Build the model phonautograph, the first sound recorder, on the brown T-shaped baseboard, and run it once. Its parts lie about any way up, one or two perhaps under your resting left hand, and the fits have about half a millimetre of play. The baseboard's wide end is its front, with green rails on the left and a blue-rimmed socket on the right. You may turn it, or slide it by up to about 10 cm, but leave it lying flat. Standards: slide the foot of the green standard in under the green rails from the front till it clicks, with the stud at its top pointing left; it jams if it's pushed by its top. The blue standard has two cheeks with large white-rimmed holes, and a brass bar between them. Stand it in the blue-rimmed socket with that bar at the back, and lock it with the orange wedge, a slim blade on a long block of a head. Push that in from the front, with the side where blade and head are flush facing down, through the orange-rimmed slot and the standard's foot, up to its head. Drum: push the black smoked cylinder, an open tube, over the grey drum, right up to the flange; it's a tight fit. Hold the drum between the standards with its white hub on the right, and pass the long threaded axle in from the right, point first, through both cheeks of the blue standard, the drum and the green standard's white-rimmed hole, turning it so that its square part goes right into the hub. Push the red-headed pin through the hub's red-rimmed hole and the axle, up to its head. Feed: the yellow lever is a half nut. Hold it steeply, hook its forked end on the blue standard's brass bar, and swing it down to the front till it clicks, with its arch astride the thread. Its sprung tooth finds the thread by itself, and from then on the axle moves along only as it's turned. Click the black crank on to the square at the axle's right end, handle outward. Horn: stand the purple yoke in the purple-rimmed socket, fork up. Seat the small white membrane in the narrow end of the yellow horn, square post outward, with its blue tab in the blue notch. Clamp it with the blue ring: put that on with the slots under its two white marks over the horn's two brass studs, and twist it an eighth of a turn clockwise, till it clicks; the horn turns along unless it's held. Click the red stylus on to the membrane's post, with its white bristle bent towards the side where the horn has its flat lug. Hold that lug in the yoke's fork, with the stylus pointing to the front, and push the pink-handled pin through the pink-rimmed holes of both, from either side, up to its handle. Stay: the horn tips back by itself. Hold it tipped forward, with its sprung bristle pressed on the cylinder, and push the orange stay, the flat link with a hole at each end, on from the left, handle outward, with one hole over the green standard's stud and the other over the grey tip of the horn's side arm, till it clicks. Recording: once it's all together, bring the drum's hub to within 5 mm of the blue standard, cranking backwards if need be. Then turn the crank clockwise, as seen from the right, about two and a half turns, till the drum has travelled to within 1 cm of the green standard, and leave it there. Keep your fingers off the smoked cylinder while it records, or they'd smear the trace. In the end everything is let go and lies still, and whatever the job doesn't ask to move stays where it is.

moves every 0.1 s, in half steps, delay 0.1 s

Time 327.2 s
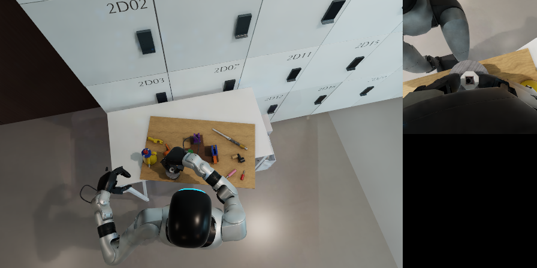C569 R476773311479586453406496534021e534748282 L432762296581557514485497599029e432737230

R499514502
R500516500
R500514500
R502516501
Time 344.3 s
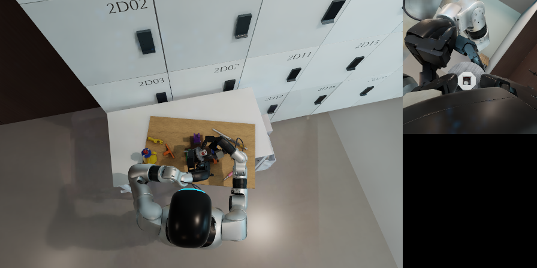C569 R510742323411500455462448577028e546754272 L502746321490519598551586489056e449730298

R500502500500500500505
hold
hold
R520500510
R538500518
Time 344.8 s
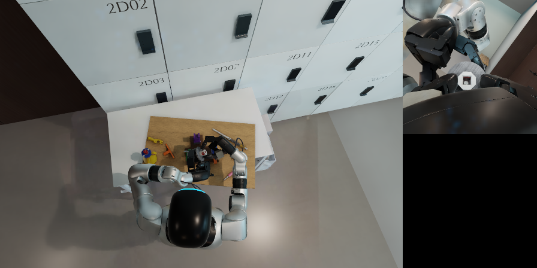C569 R510742323411500455462448576028e546754272 L502746321490519598551586489056e449730298

R550506525498508495500
R550514525494514490500
R546524520491522482500
R543532521487528476500
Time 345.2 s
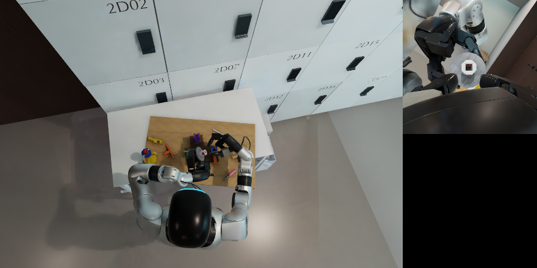C569 R517744326409503459463452579028e549752274 L502746321490519598551586489056e449730298

R541538520486532473500
R541538520485534471500
R541538520485534471500
R543538521485534471500
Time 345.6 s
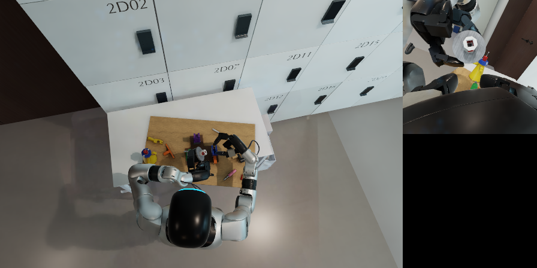C569 R524750329404514475472464589028e553752271 L502746321490518598551586489056e449730298

R540538522485534471500
R541540520485534471500
R544540519486534469500
R544542519485534468500
